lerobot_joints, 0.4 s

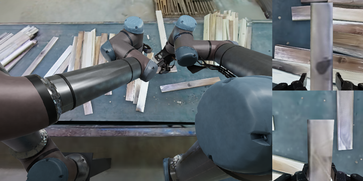R joints 89 -75 110 -123 -79 -96, 529 -133 105, -2 20 -98, -100 -9 0, 45. L joints 47 -70 102 -121 -90 43, 515 13 107, -1 0 -100, 100 9 -1, 60. Camera 71 -3 767, 43 1 -90, 1 -100 -1
{"right_j1.pos": 88.7, "right_j2.pos": -75.0, "right_j3.pos": 109.7, "right_j4.pos": -123.1, "right_j5.pos": -79.4, "right_j6.pos": -95.8, "right_grip.pos": 52, "left_j1.pos": 47.4, "left_j2.pos": -70.1, "left_j3.pos": 101.8, "left_j4.pos": -121.2, "left_j5.pos": -89.8, "left_j6.pos": 42.7, "left_grip.pos": 69}

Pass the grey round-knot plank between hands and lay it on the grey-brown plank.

{"right_j1.pos": 88.7, "right_j2.pos": -75.0, "right_j3.pos": 109.8, "right_j4.pos": -123.1, "right_j5.pos": -79.4, "right_j6.pos": -95.8, "right_grip.pos": 6, "left_j1.pos": 47.4, "left_j2.pos": -71.1, "left_j3.pos": 101.0, "left_j4.pos": -119.5, "left_j5.pos": -89.8, "left_j6.pos": 42.7, "left_grip.pos": 69}
